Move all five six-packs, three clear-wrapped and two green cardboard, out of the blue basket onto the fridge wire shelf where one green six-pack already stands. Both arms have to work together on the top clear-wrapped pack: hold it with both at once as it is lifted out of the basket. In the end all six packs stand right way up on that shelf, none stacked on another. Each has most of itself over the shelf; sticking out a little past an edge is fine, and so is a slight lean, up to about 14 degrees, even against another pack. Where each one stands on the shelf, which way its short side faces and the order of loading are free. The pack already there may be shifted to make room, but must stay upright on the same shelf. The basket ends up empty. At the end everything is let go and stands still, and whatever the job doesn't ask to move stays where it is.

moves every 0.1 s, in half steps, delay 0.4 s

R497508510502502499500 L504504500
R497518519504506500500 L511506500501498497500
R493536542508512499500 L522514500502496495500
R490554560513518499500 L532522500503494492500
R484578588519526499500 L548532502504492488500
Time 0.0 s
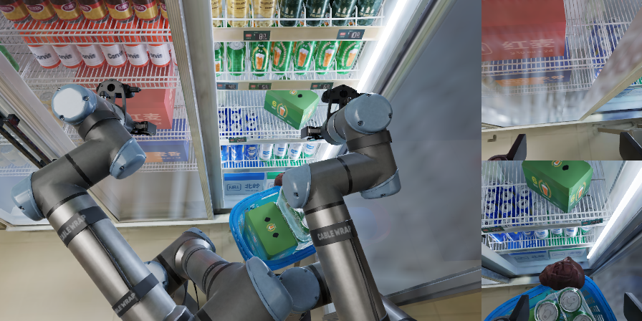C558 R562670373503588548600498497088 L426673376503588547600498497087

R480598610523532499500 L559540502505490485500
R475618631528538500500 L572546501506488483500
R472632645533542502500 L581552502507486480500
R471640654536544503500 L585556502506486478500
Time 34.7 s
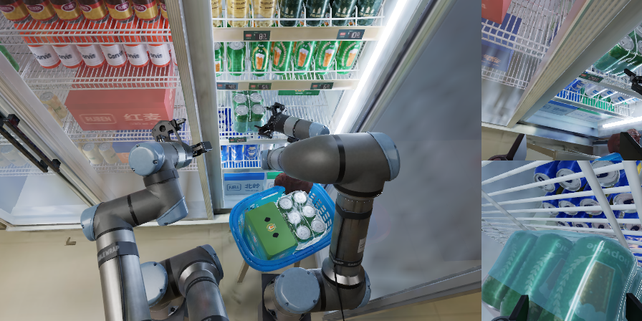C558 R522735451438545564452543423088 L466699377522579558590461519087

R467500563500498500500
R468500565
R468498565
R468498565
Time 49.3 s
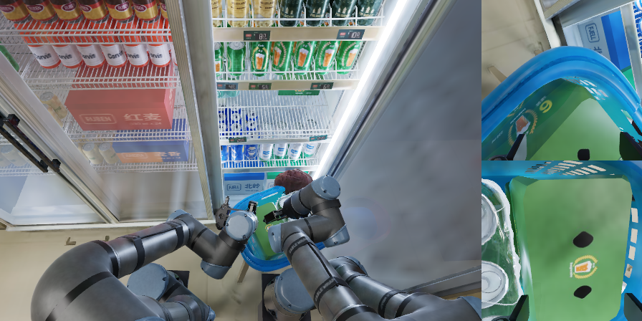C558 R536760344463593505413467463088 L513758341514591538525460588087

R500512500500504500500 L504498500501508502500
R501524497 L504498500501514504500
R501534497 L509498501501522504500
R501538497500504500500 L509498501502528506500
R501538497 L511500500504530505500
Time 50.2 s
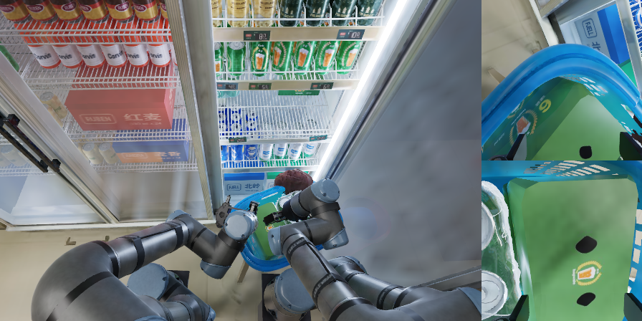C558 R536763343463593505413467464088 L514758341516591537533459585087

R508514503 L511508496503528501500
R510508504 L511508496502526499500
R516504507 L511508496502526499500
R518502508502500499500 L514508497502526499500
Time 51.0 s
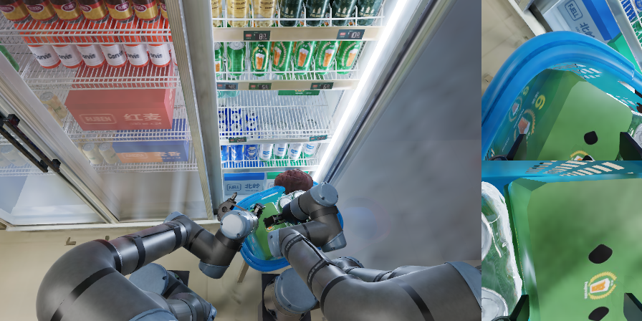C558 R537769343463593505413467465088 L517759341524590535553457573087

R512498508 L507506497502514499500
R509498505 L504504499500508500500
R504498505
R503498503
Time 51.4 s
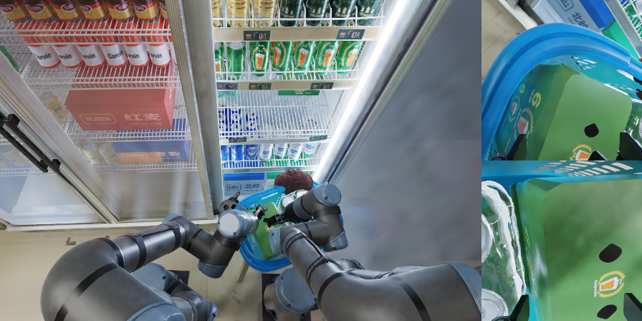C558 R539769344462592506413467464088 L519760340528590534561456566087

R501500504
hold
hold
hold
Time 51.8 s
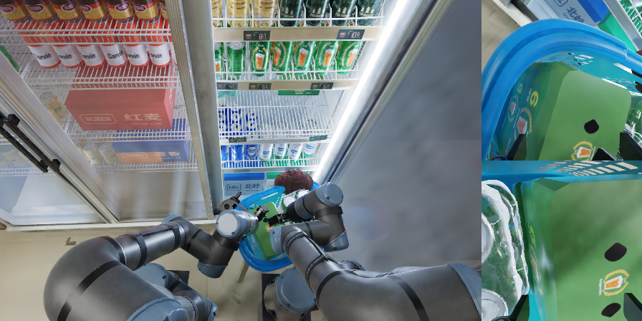C558 R540768345462592507413467464088 L519760340530590533564455562087

hold
hold
R500498504497506503500 L500500500502502499500
R499496507495510509500 L499500498
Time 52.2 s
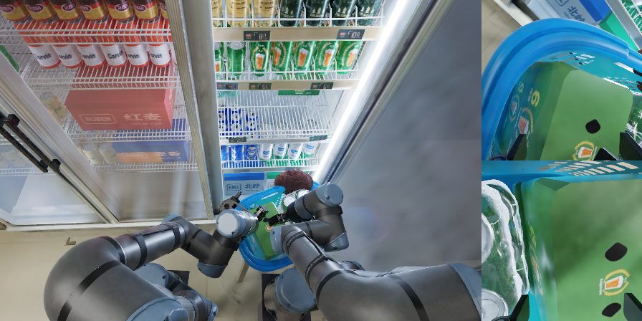C558 R540768345462592507413467464088 L519760340530590532564456562087

R494494513487520516500 L497500499504504500500
R492492516481530523500 L496500495505506502500
R490494519477538522500 L496500495505506502500
R489496520473546519500 L497502497505506502500
R489500520474550515500 L499506498505504502500
R487506520475554508500 L504510499505504502500
R491510521479558502500 L506516500
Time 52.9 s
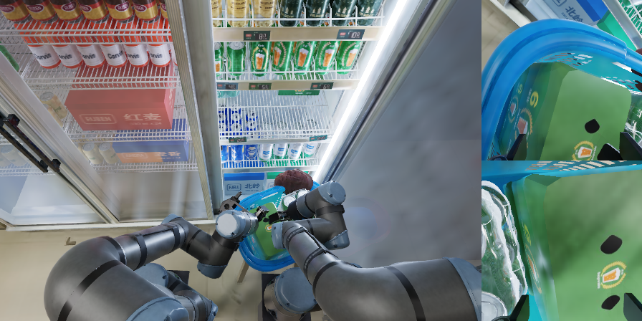C558 R539768346457590506413461472088 L519760340530589533565455561087

R494516522483560496500 L509518501501504504500
R499522520488560492500 L513522501
R504524520493560488500 L515524505501504504500
R506524519496556484500 L520526507502504506500
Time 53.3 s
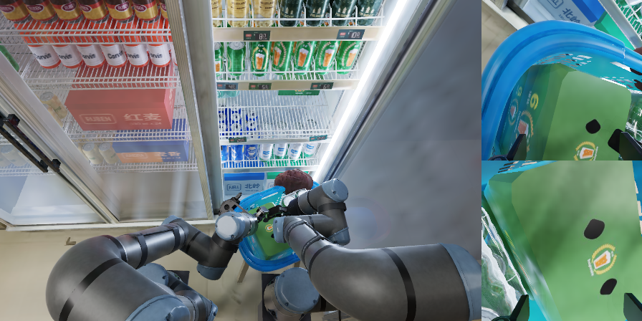C558 R538768348453588505412453494088 L519761340530589535567454559087

R507522517500554485500 L520532507502504506500
R505518513502538488500 L520536507
R503514507503526492500 L517542506
R501510504504512494500 L515542505501502504500
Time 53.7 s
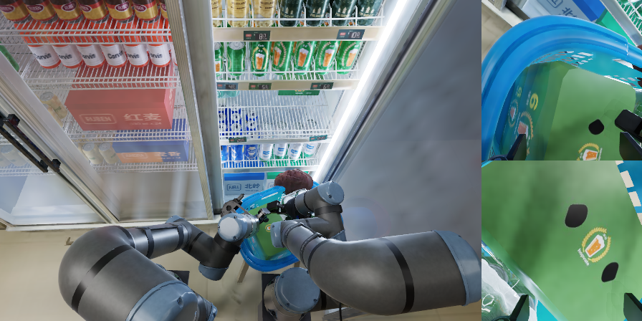C558 R538770351457590511412456519088 L520763340530589535568455557087

R500506500503504497500 L512542504
R497504499 L512530504
R495500498 L513520506
R495500498 L510510504
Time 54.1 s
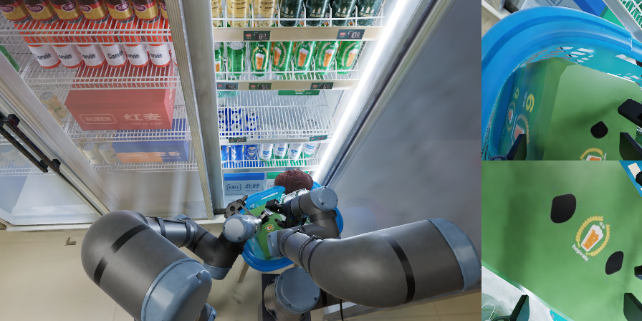C558 R538772352465592519415460534088 L523768341528589535570456556087

R497500497 L508504503
L507500501
L505498502
R500500500 L500500500
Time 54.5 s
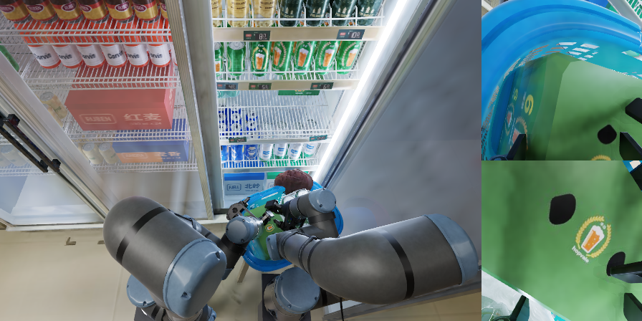C558 R538773352466592520415461535088 L524771341528589535571456556087

hold
R501500502 L497498499
hold
L497498497
L497498497
L497498497
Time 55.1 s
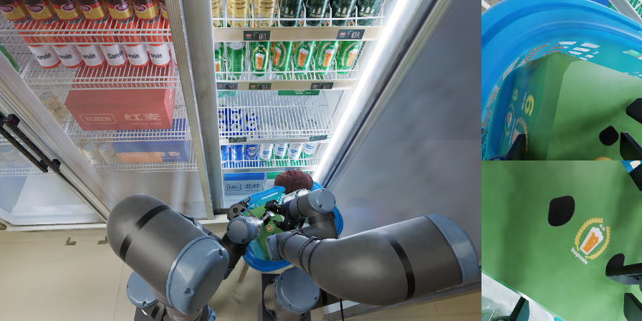C558 R538773352466592520415461535088 L524772342527590535571457556088

hold
hold
hold
hold
hold
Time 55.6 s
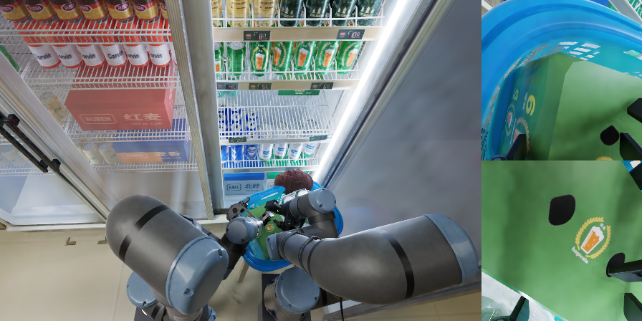C558 R538773352466592520415461535088 L524772341527589535571456555087

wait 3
R502502499 L503504501
R504502499 L503506501499500503500
R501500497 L505504502
R499498498 L509502505
L508502503
L506500504
L505500502
hold
hold
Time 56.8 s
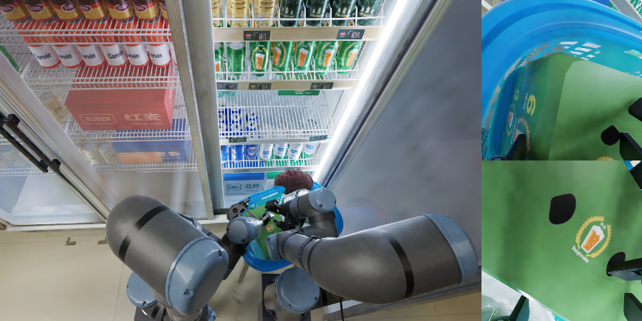C558 R538773352466592520415461534088 L524772341527590535571457556087

hold
hold
hold
R497500499
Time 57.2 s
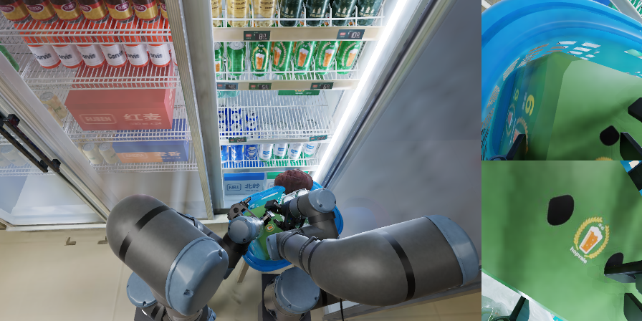C558 R538773352466592520415461534088 L524772341526590535571458556087

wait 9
R496498500 L504498500
R496498500 L505498502
R493498499 L507496501
R493498499 L508496503
R491498499 L510494503
R491498499 L510494503
R493490499 L510486503
R493480499 L510478504
R493470499 L510466504
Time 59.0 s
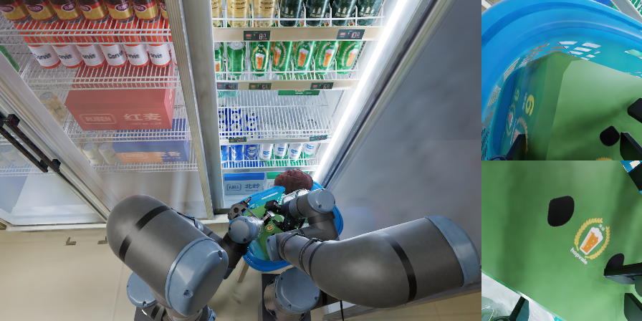C558 R538773352467592520414462535088 L524772341526590535572458556088

R494460500501500504500 L509456507504500494500
R493466503 L510460509504500494500
R493474503 L510468509504500494500
R493484503 L511478506
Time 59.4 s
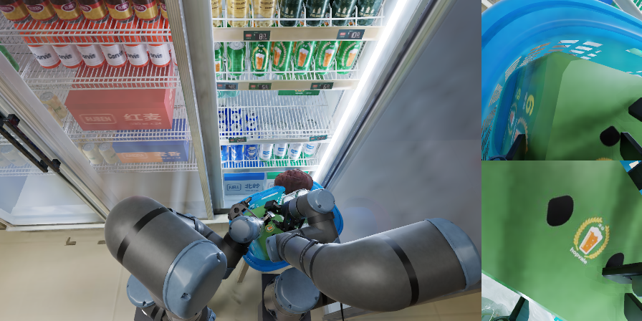C558 R538772352467592520414462535088 L524772341525591534572459556088

R493490503 L511484506
R493492503 L511486506
R492494501 L511488506
R492494501 L511488506
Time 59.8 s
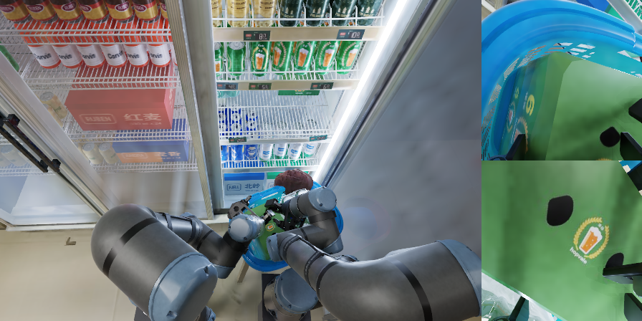C558 R538769352467592520415462535088 L524769341526590534571458556088

R492494501 L511490506
R492494501 L511490506
R492494501 L511490506
R492496501 L511490506
R492496501 L511490506
R492484501 L511478506
R492472501 L512466508
R490450502500500504500 L512444508
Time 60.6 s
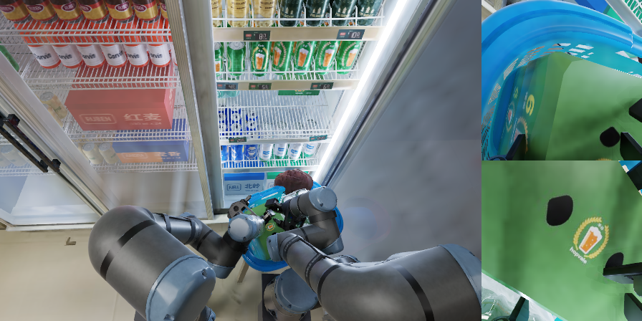C558 R538768352467592521415461535088 L524768341526590535571458556088

R490432502 L513426510502502495500
R490412502499500507500 L513404510504502494500
R490396502499502507500 L513388510504502494500
R490392502501502508500 L512384508508500493500
R490390502504500509500 L510384509510500494500
R490400502506500510500 L510394509513498495500
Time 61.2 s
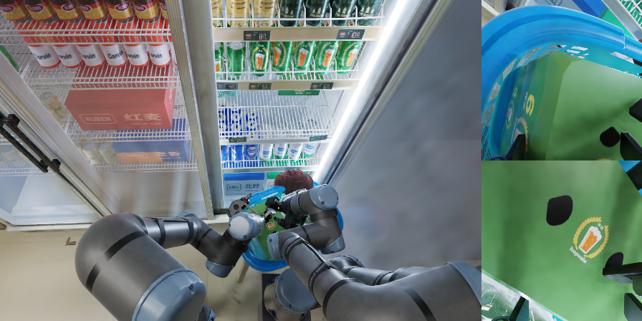C558 R538764352467592520415461535088 L524764341526590534571458556088

R489410500509500511500 L510404509516498496500
R491422504511498511500 L509414511518496497500
R491428506512498513500 L510422513519496499500
R491436510512498513500 L510428520519498499500
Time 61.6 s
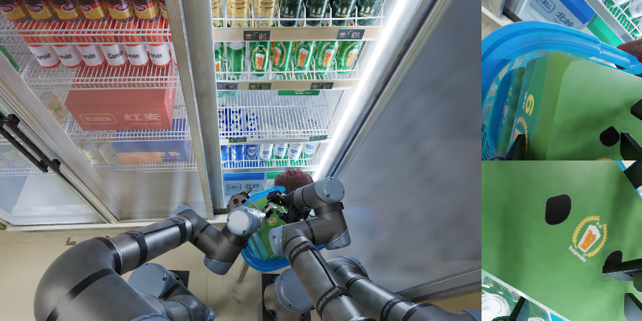C558 R538754352466592521416460536088 L524754341527590535571457556088

R492442516511500511500 L510434524519498499500
R492448523511500511500 L510440530516500498500
R492452527510502509500 L511444537516500498500
R494458533508502510500 L510450541514502498500
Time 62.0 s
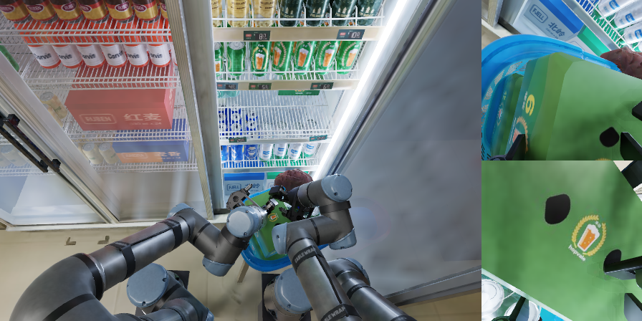C558 R538743353463589525417456535088 L524744342526587541570454554088

R493462537507504508500 L510454546512504497500
R493466537507504508500 L510458546512504497500
R494470539507504506500 L509462548510504498500
R495472541505504507500 L509466550509504496500
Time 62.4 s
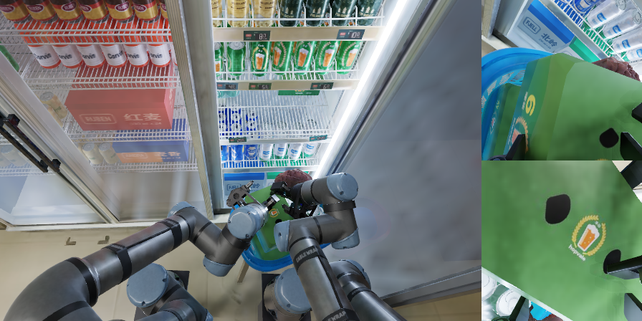C558 R538738355460587529419452533088 L524738344525585546571451551088

R495474541505504507500 L511468549509504496500
R495476541505504507500 L509470550509504496500
R494476543505504507500 L509470550507506497500
R494476543507504506500 L509472550507506497500
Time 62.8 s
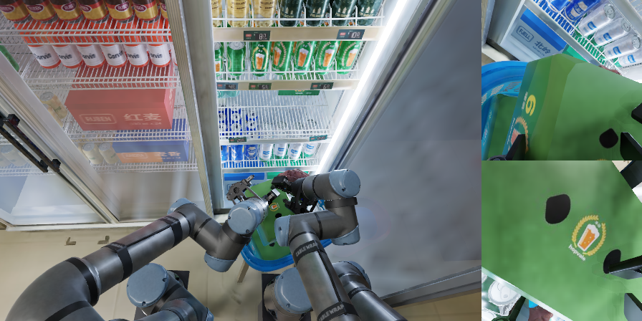C558 R539734359459586532420450533088 L524735349525583549572450549088

R494476543507504506500 L510472552507506497500
R494478543507504506500 L510472552507506497500
R495478545506504504500 L511474554507506497500
R493482535504502505500 L511476543507504497500
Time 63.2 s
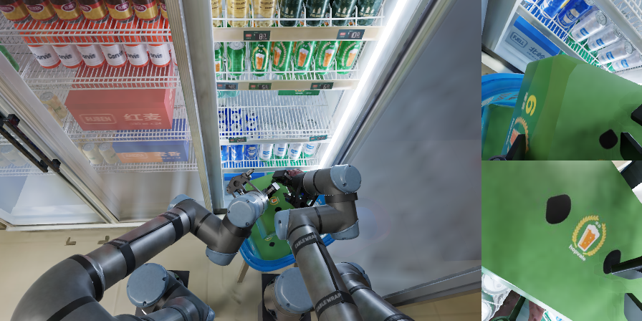C558 R539732364459584535422448534088 L524732355525582551572449546088

R493480535504502505500 L511476543507504497500
R495480536504502505500 L511476543507504497500
R495480541504504505500 L510474546507506497500
R494482533504502505500 L511478537507504497500
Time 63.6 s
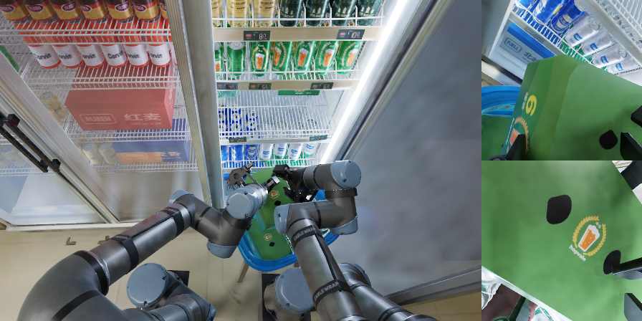C558 R539730369459583537423446535088 L523731360526581552573448544088

R495482535504502505500 L509478539507504497500
R495480536504504505500 L510478541507504497500
R494480539506504504500 L510476546507506497500
R494482533504502505500 L509478537506504498500
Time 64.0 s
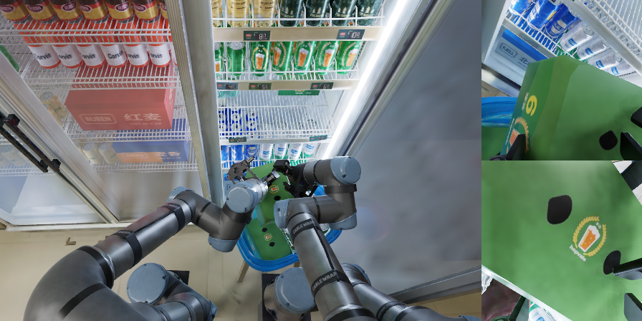C558 R540729373459582539424445536088 L524729365527580553574448542088

R495480535506502504500 L509478539506506498500
R495480536506502504500 L510478541506506498500
R495480541506504504500 L512476545507506497500
R494482533503502503500 L511478539506504498500
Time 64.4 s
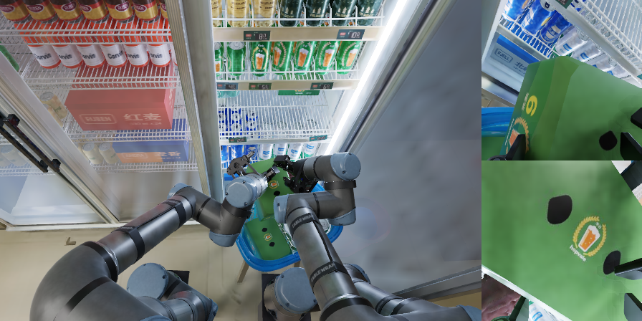C558 R540728377459582541425444536088 L523728369527579555575447540088

R495482535503504503500 L511478539507504497500
R493480537503504503500 L510478541507504497500
R494480539506504504500 L511476543507506497500
R494478543506504504500 L511476548507506497500
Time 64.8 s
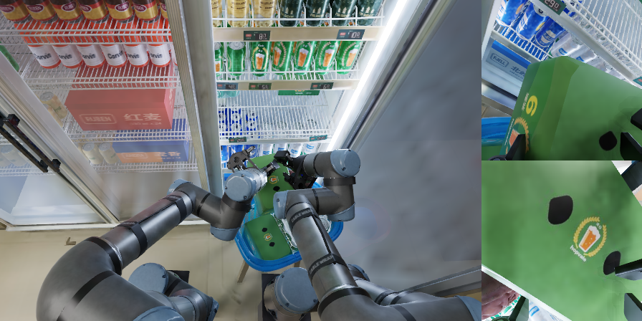C558 R540726381459581543426443536088 L524727374528579555576447538088

R494478543506504504500 L511476549507506497500
R494478543506504504500 L511476548507506497500
R494478543506504504500 L511476549507506497500
R495478545506504504500 L511476549507506497500
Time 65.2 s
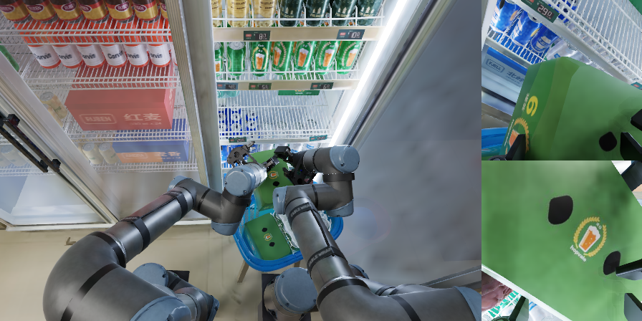C558 R540725385460580545427443538088 L524725378528578556576446536088

R496480543506502504500 L512476545507506495500
R496478543506502504500 L512476545507506495500
R496478543506504504500 L512476547507506495500
R494480539506502504500 L511476543507506497500
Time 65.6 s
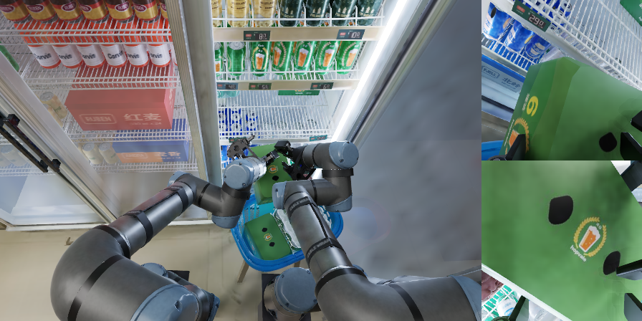C558 R541724390461579547428442538088 L523724383529576558577445534088

R495478541506504504500 L510476546507506497500
R493478542506504504500 L510476546507506497500
R494480539505504502500 L510478541507506497500
R494480539505504502500 L511478543507506497500
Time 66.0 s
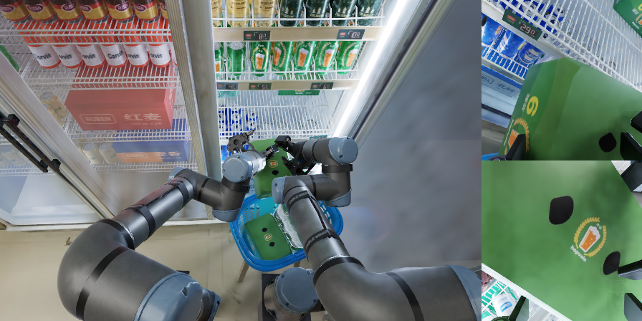C558 R541722395461578549430440538088 L524722389531575558577444531088

R495480541505502502500 L511478543507506497500
R493480535505502502500 L511480539506506498500
R492480538506502504500 L512478540506506498500
R492480540508502503500 L511478543507506497500
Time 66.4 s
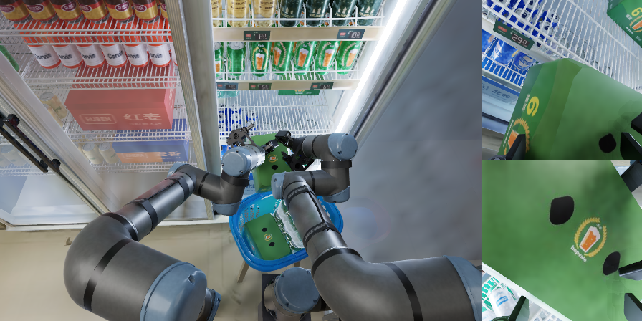C558 R541721399462577551431439539088 L524721393531574559577444529088

R493482535506502504500 L512480536506506498500
R493480537506502504500 L511480539507506497500
R492480538505502502500 L512480540507506497500
R494482533505502502500 L512480534507506495500
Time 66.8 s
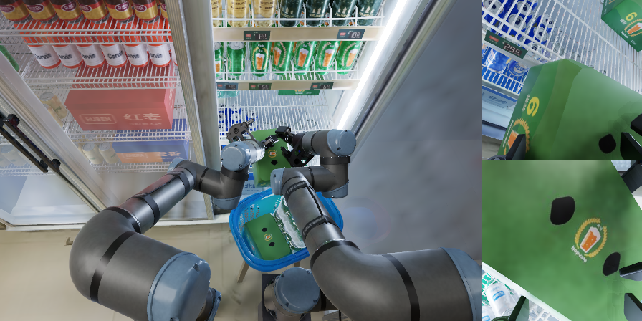C558 R541719403463576553432439539088 L524719398532573560578443527088

R493480535505502502500 L512480536507506495500
R492480538507502501500 L511480539507506497500
R491482532505502502500 L511482532506504498500
R490482534508500503500 L510482535506504498500
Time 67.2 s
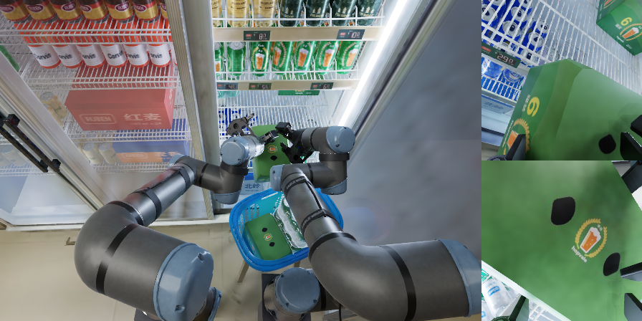C558 R542718407463575555433438539088 L524718403533572561578443524088

R491482536508500503500 L511482539507504497500
R490482541508500503500 L510482541507504497500
R489482543508500503500 L512482545509504496500
R490482545510500503500 L512482545511504496500
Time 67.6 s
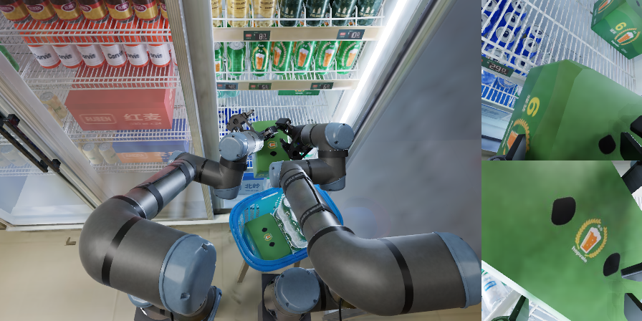C558 R542717411464574557433437540088 L524717407534570562578442522088

R488482546510500503500 L510484546511502496500
R488484546510498503500 L510486546511502496500
R488486544512498504500 L509486544511502496500
R488488544512496504500 L508488542511500496500
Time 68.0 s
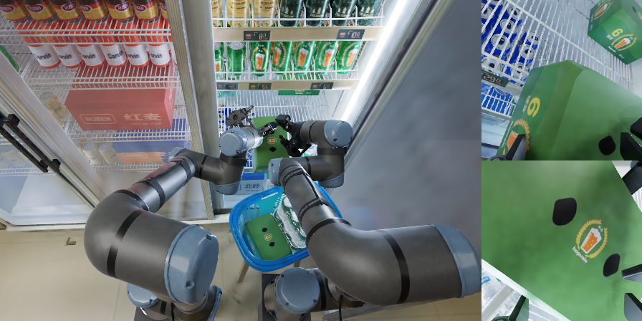C558 R542716415464572559434436539088 L524716412535569564578441521088

R487488542512496504500 L508490542513500495500
R486490540512496504500 L508490540514500497500
R484490541512496504500 L508490540514498497500
R484490541512494504500 L508492540514498497500
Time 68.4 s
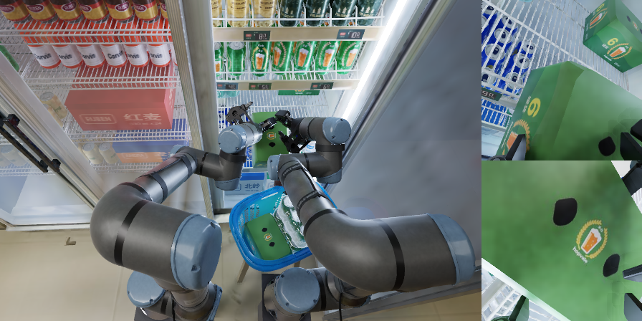C558 R542715420465571561434435537088 L523715417535566566578440519088

R483490539512494504500 L507492538514498497500
R482490542512494504500 L506492543514498497500
R483490544514494503500 L507492545513498495500
R483490544512494504500 L506492543513498495500
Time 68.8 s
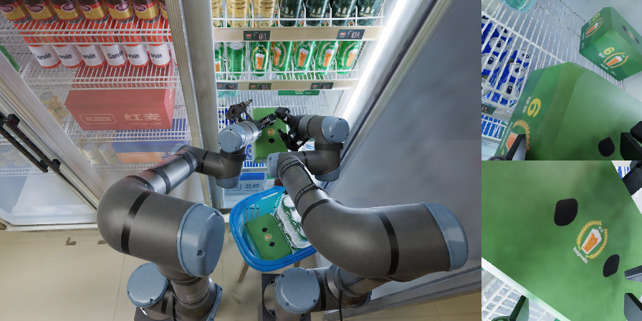C558 R541715425464567564434433534088 L523715422535563570577439517088

R484490545514494503500 L507492545515500494500
R482490546514494503500 L507492545515500494500
R483490548514492503500 L506492547516498496500
R481490544514494503500 L506492543516500496500
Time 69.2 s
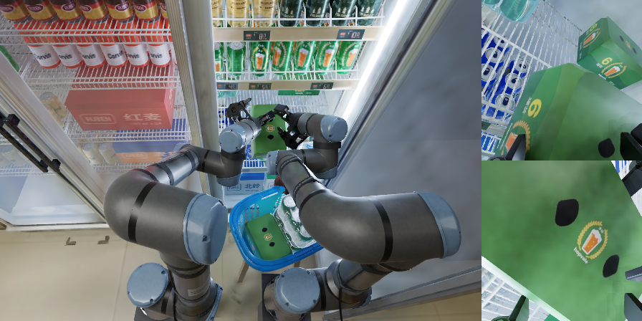C558 R541715430463564567434431530088 L522715427534559573577438515088

R482490546514492503500 L507492545516498496500
R481490544514494503500 L507492545516498496500
R481492544514492503500 L508492542515500494500
R482492542514494503500 L508492540515500494500
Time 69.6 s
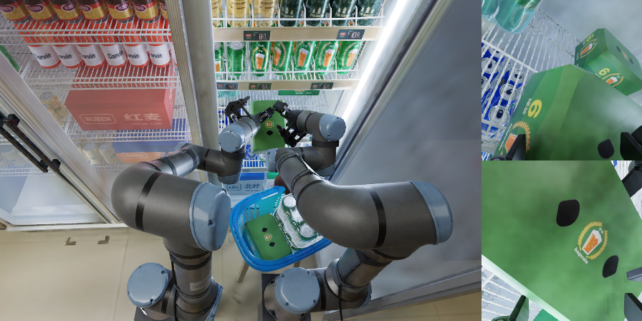C558 R540715434462562569434430527088 L522715432534555576576436513088

R483492533512494502500 L509492533511500496500
R484492530510494503500 L509492529511500496500
R485492528509494501500 L510494526509500496500
R485494528509494501500 L510494526509500496500
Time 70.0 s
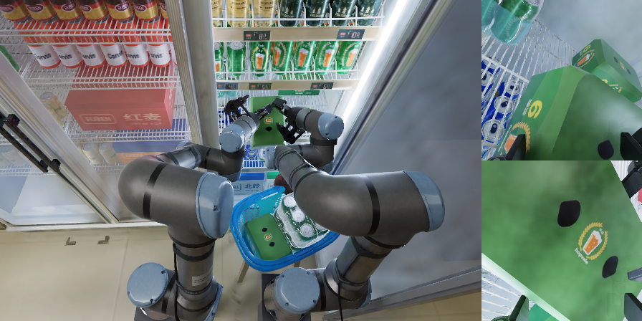C558 R540715440461558572434428522088 L521715438533550580575435510088

R485494528509494501500 L510496524509500496500
R484494526508494503500 L509496522509502496500
R484494524508494503500 L511498522507502497500
R486494523508496503500 L511496522509502496500
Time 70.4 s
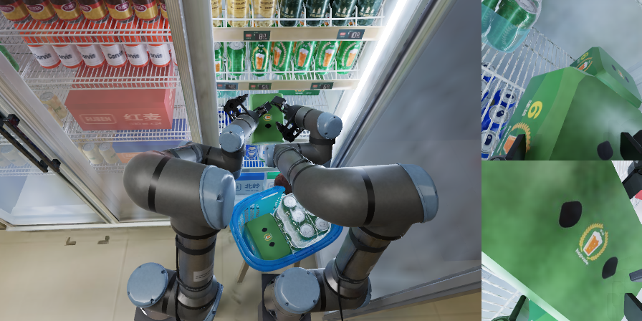C558 R539716444460555574434427519088 L520715442532546583574433509088

R484492526510496503500 L512496523509502496500
R484492524507496501500 L511496522509502496500
R486494519507496501500 L512498514507502497500
R485494517505496502500 L512498514506502498500
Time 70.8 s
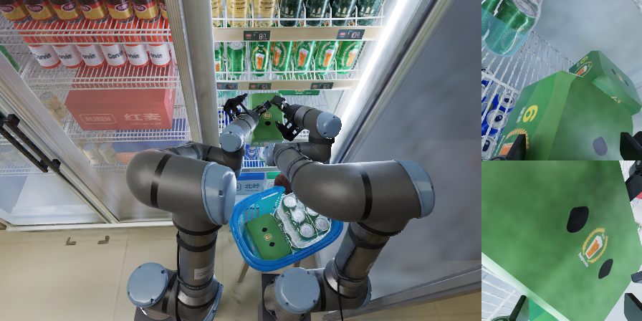C558 R539716446460554574434427517088 L520716444532545584574433508088

R484496515505496502500 L513498512
R486496512504496500500 L515500509
R485496510 L514500507
R486496508 L513500506
